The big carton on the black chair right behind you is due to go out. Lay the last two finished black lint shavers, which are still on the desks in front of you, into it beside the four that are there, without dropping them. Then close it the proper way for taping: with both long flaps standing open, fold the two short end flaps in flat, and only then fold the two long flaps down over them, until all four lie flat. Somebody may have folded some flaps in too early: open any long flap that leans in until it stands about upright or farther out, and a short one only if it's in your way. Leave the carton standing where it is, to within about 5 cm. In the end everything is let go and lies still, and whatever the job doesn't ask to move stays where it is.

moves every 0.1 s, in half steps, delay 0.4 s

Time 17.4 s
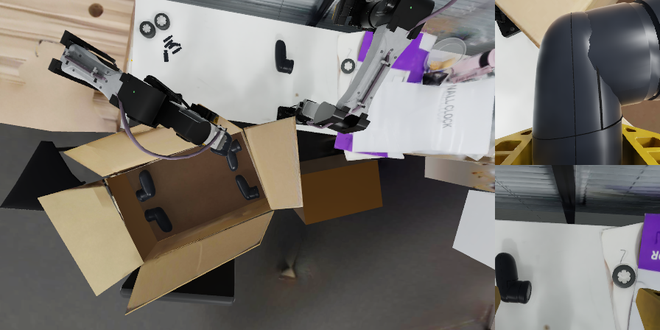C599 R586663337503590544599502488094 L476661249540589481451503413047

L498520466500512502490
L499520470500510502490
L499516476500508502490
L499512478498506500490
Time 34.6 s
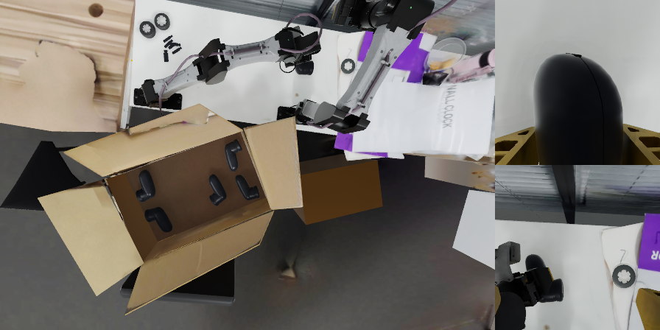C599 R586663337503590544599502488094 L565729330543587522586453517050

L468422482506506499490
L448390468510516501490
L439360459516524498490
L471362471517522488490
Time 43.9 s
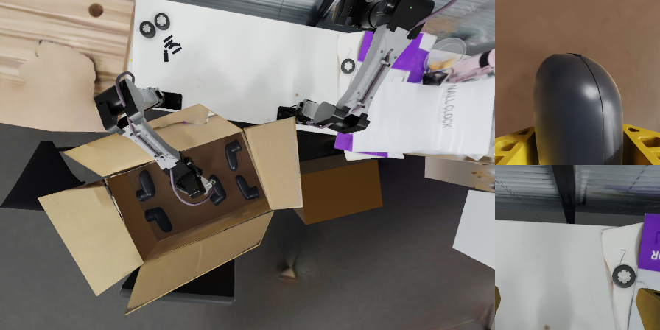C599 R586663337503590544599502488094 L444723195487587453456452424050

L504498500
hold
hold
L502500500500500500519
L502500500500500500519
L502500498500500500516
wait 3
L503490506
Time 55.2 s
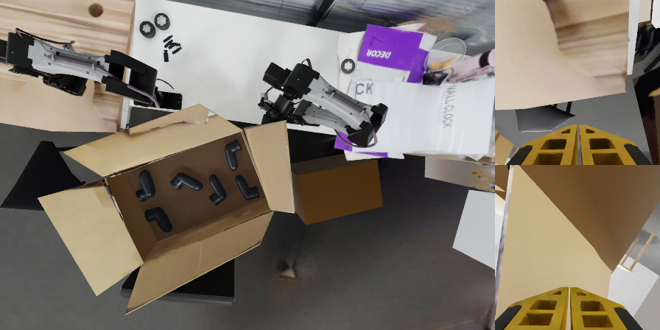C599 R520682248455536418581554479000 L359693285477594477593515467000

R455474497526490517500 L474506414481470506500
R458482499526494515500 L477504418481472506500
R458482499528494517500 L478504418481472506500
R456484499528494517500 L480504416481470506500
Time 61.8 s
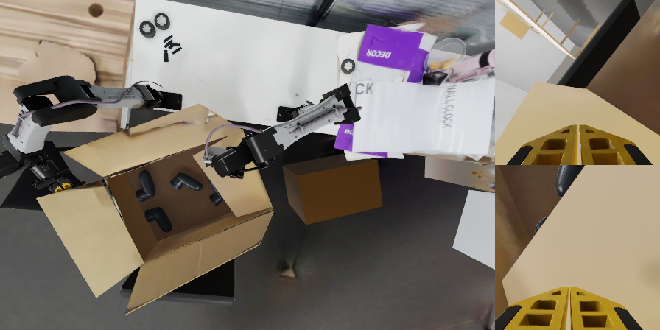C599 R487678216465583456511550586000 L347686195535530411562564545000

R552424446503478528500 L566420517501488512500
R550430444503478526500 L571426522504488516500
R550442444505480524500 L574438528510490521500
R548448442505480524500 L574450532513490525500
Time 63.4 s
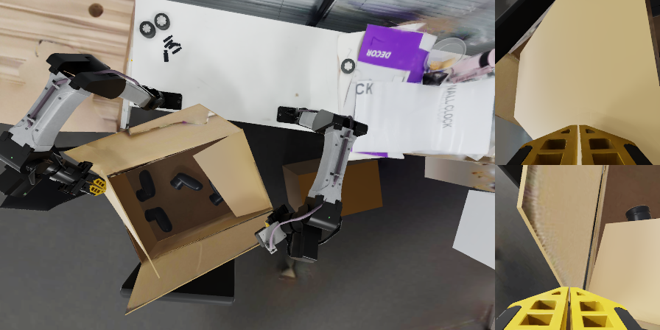C599 R521662170456579457449517584000 L390669205542566438534552579000

R487476475498500516500 L510554513513498529500
R487476471496500517500 L516556514513496527500
R493476477495500511500 L506540515510500521500
R494478483495500509500 L498534516508502519500
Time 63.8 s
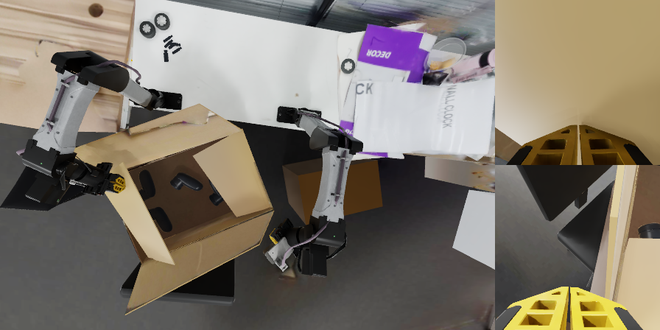C599 R524665159450576459443506582000 L399677205537577448520548586000

R492474487493500509500 L496532515506500519500
R493472489493500507500 L498534514508500517500
R492474487493500507500 L496532515506500515500
R494476487493500505500 L494530515506500515500
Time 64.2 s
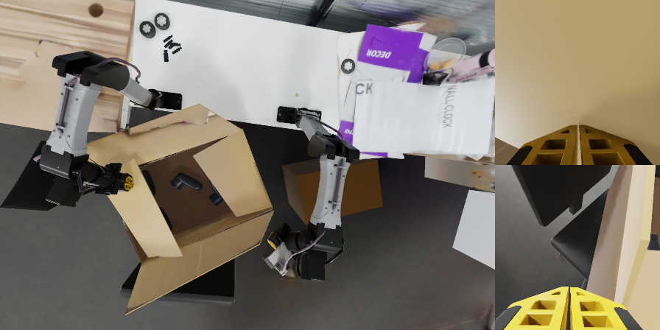C599 R522667155445574462442499582000 L402683205532583454511545589000

R495476489493500505500 L496530515506498513500
R496472486493498505500 L496528515506498513500
R494472487491498505500 L496530515506498513500
R497470490491500505500 L493524513504498514500
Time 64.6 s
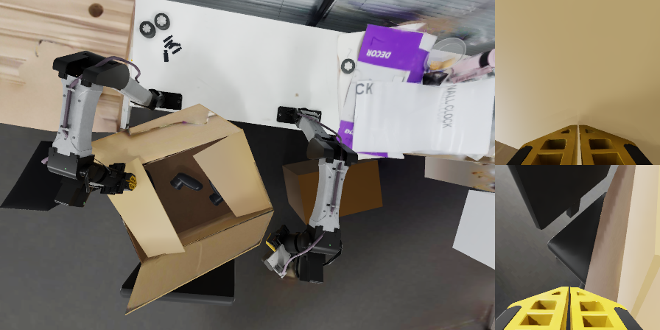C599 R521668153443573463443496582000 L403687205529586457507543590000

R500470496492500503500 L493520513503500512500
R500472498492500503500 L491514513503502510500
R502472498492500501500 L491514513503502508500
R502470500492500501500 L491514513503502508500
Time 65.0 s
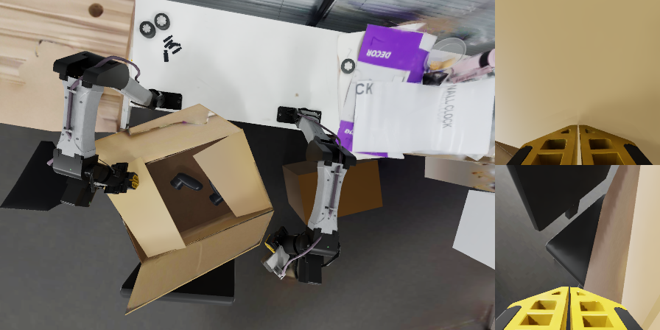C599 R520669151441573464442494582000 L404689205527587459504542591000

R502470498492500501500 L491512513503502506500
R502476500492500501500 L493508511501502506500
R502486502 L495502507
R502490502 L496498502
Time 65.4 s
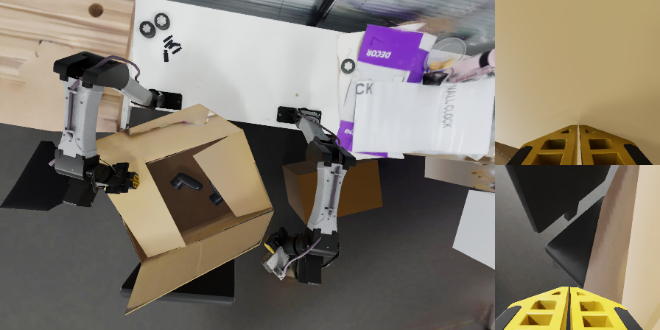C599 R520669151441572464443494582000 L404690205525588460503541591000

R502492502
R500492502
R500492504
R500492504
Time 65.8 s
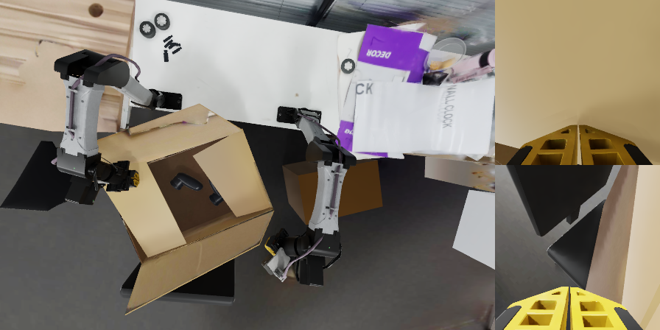C599 R520667151440571462443495582000 L403692207523589460503540592000

R501494506
R501494506
R501494506
R500496504
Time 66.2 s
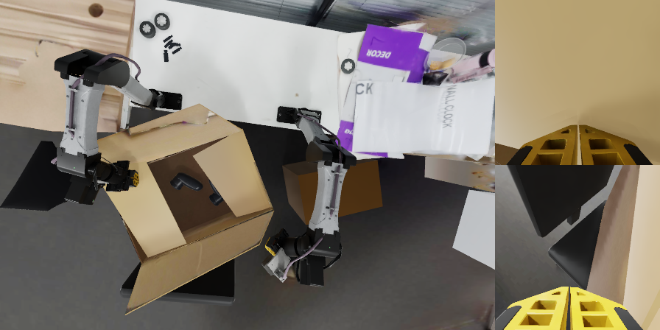C599 R520667150440571462443496582000 L403692207522589460503540591000

hold
R500506500
R500506500
R500504500
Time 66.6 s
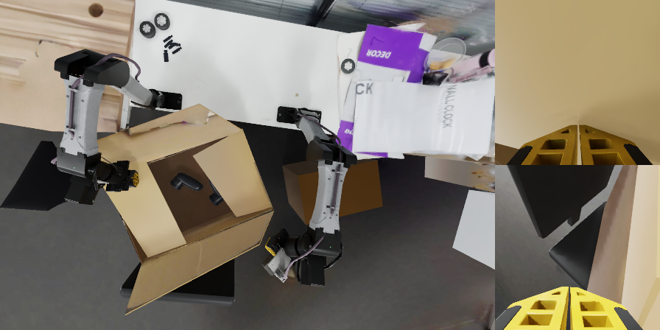C599 R520665151440570461443497582000 L403692207522589460503540591000

hold
hold
R489512489505502506500 L498478504500496500500
R479522478509502511500 L495456507498494498500
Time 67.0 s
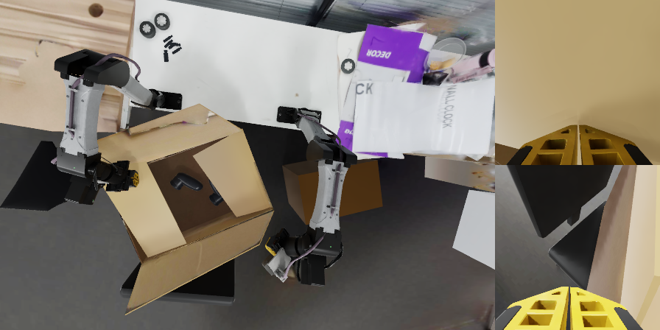C599 R520666151440570461443496582000 L403692207522589460503540591000

R469532473514504517500 L480430500494490501500
R460540468517506522500 L464414488488488499500
R463538478518508520500 L445428478488486499500
R467524490518508520500 L432452472490484497500
R471512497516508518500 L428466470492482497500
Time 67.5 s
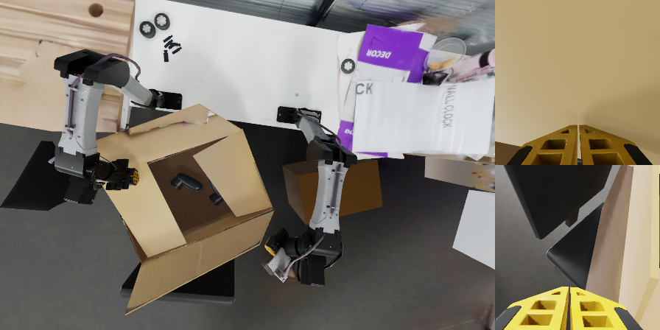C599 R519666151438569462443494582000 L403689209523590463501538593000

R473500509516508518500 L426474470489482495500
R474496517518508516500 L424478468487482495500
R474496523518506516500 L422484469487482495500
R474494523516506514500 L422492471485482496500
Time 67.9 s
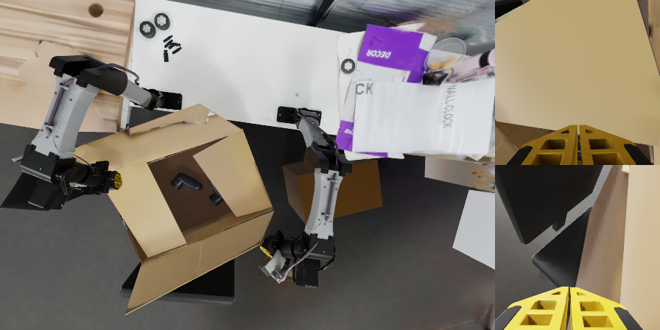C599 R515670148432566469447484583000 L393678208524588460498542591000

R475494529517506510500 L420496473483484494500
R476490537517506508500 L421498477483484494500
R473484541515506506500 L419504481481486492500
R469478546511506507500 L420510485479486490500
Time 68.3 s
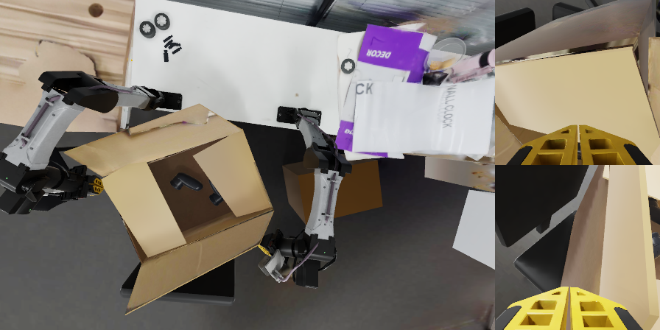C599 R513668152426563476451475584000 L379675204527587458494545589000

R464474552511508507500 L422514491479486488500
R461474561511508505500 L428520504476488485500
R461478563513508505500 L433526516472490483500
R463486561512508503500 L438528523470490481500
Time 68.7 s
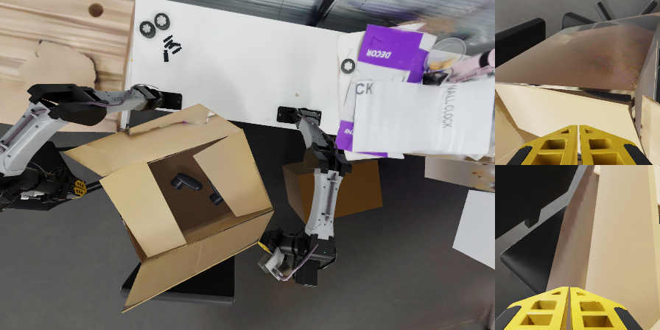C599 R512669156425563481452468582000 L365676203530584454491551586000

R466494558514508500500 L458530537469494479500
R466500556514508498500 L475534549467496478500
R468502554514508496500 L489534558467498476500
R468508554511506495500 L505520560465502478500
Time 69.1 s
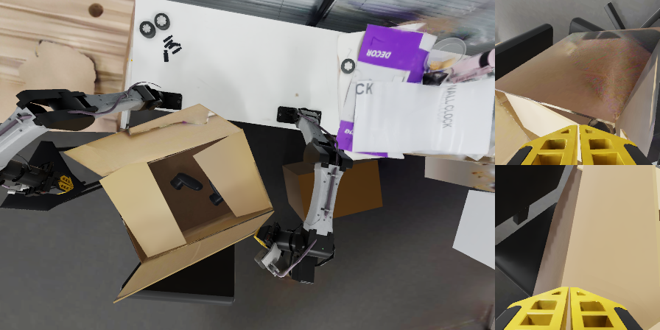C599 R509666162424564485454465582000 L352680206536577447492559581000

R470512554511506495500 L519508560464506482500
R473514549511504493500 L529498557464508484500
R471520550511504491500 L540486552463510490500
R470530552511504487500 L548482549463512492500
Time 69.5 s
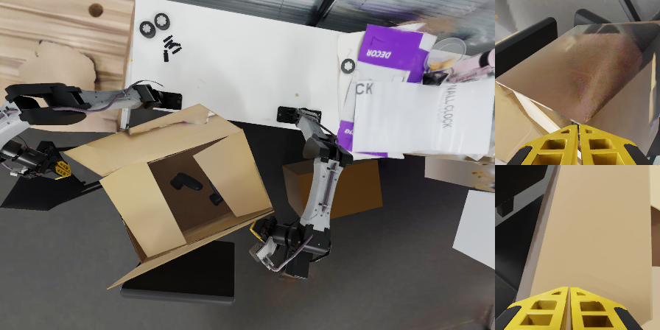C599 R505666170425565491457461581000 L347689217544566440501567574000

R468540554510506485500 L559478540465512494500
R470544552510506485500 L562474531465512496500
R473552545510504483500 L557460510468512500500
R477556541510504483500 L550450494470512501500
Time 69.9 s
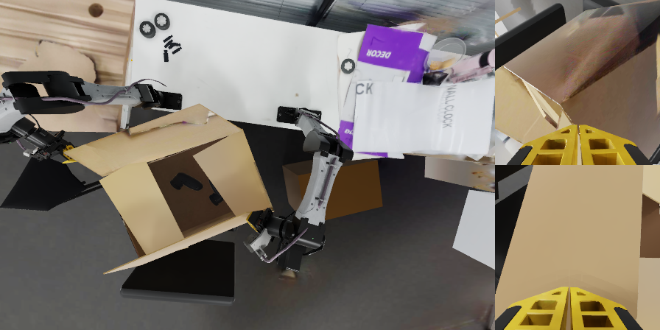C599 R502668177427568497458458580000 L353693228548553430513574566000

R480560535510504483500 L531434472476510503500
R483564530508502483500 L515426458482508504500
R487566524506502483500 L512424444490506503500
R488568521508502483500 L513420438496502500500
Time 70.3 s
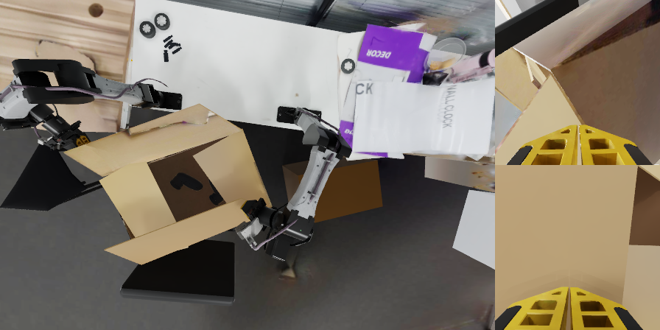C599 R498675185432573503458457580000 L364691234546543422518581556000

R492546515505502487500 L516418430502502500500
R495528509503500492500 L518424426506500501500
R496518504503500494500 L521438423512500501500
R497518506503500494500 L523450423516502502500
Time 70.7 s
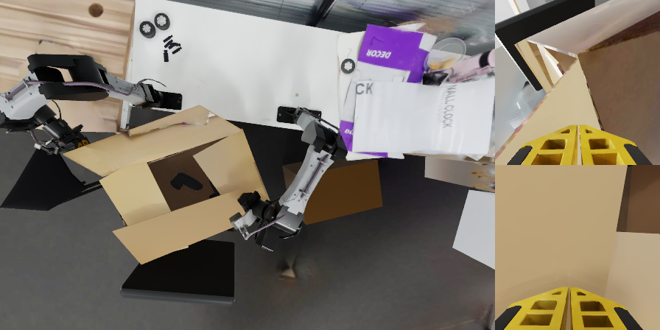C599 R496685190437577508457457579000 L368683229542542420511586551000

R496518504503500494500 L525468421521502504500
R496518504503500494500 L525478421523504505500
R496518504503500494500 L525494421523506507500
R496516504503500494500 L521508421523506507500
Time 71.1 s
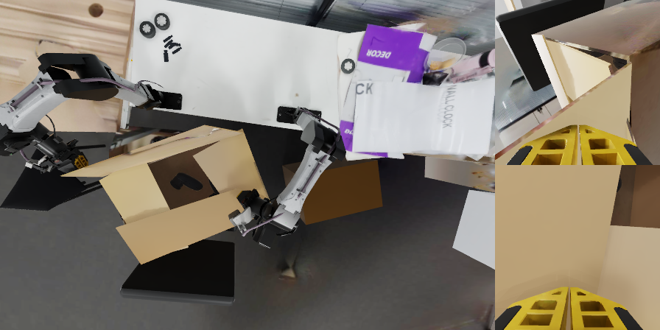C599 R495687191438578509457457579000 L371674217541548423500585553000

R498516504503500494500 L522526425525508505500
R500516502503500494500 L520538425525508507500
R500516500 L520548429525506507500
R500516500 L521552433523506509500
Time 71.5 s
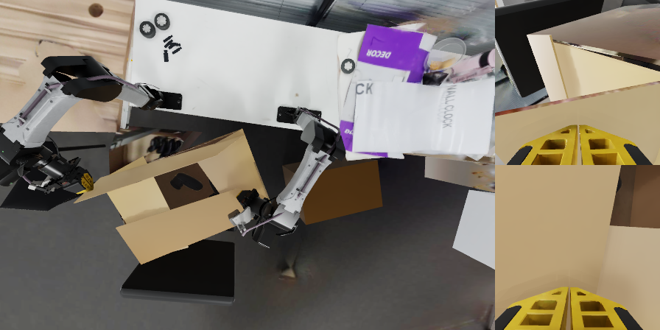C599 R495687191439578509457457579000 L377671204539558428490580559000

R500514502 L507538453517508506500
R500514502 L504540463515508504500
R500514502 L502540466513506505500
R500514502 L508546465515504504500
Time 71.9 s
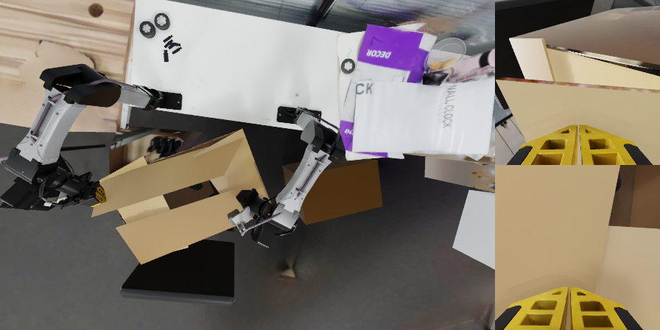C599 R495688191439579509457457579000 L383676192536567435485573567000

R500514500 L507542473512502503500
R500514502 L502538480512504501500
R500514500 L498536484510504501500
R500514500 L500540486510502501500
